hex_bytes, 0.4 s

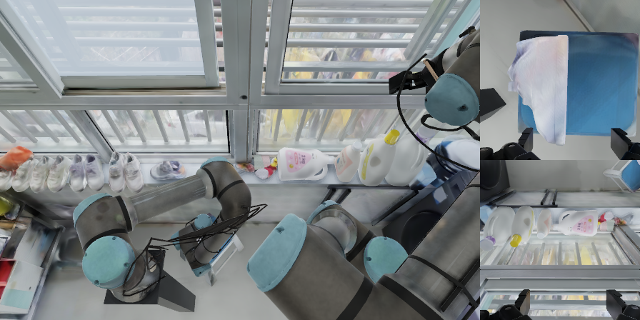R 430 503 528, 2 87 49, -100 2 2, 87. L -170 1490 420, 0 100 0, 62 0 78, 87. Camera 1919, 0 85 53, 100 0 0

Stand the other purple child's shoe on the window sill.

8008008008008008000138077F97FF7FF7F880C000
